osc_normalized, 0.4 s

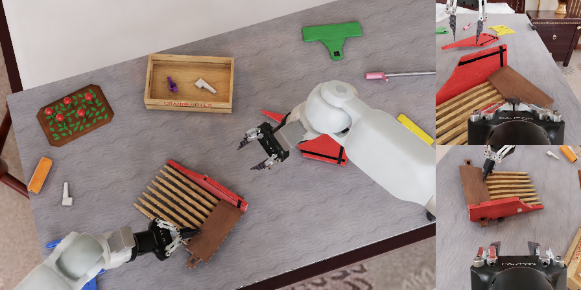R 546 -151 176, 5 52 -85, 90 35 27, 53. L 418 -3 118, 6 -85 -53, -100 -7 -1, 0. Camera 164 15 1458, 32 -8 -95, -25 -97 0

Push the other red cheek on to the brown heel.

[0.013, -0.366, -0.011, -0.077, 0.072, -0.414, -1.00, 0.000, 0.000, 0.000, 0.000, 0.000, 0.000, 1.00]
